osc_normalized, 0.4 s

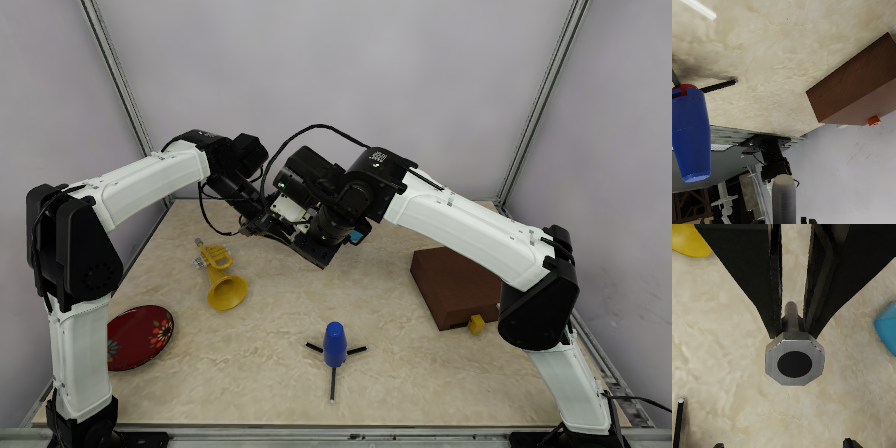R 267 47 246, 50 29 -82, 81 -49 32, 50. L 317 97 214, -18 -69 -70, 80 -52 30, 12. Camera -170 7 659, 77 0 -64, 0 -100 0

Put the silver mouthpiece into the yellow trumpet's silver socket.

[-0.001, 0.001, 0.000, 0.007, 0.001, 0.004, -0.06, -0.001, 0.001, -0.004, 0.002, -0.003, -0.004, 0.99]
